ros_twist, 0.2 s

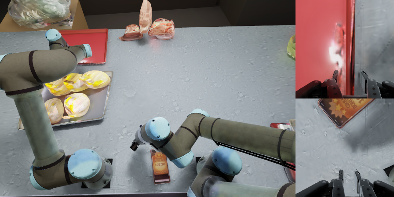R 129 84 114, 21 31 -93, -82 57 0, 23. L 739 546 35, 28 1 -96, -96 -2 -28, 43. Camera -167 25 927, 55 0 -84, -2 -100 -1

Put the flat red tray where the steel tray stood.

right_twist: {linear: {x: 0.000, y: 0.000, z: 0.000}, angular: {x: 0.00, y: 0.00, z: 0.00}}
right_gripper: {position: 0.022}
left_twist: {linear: {x: 0.009, y: -0.001, z: -0.027}, angular: {x: 0.00, y: -0.05, z: 0.00}}
left_gripper: {position: 0.003}
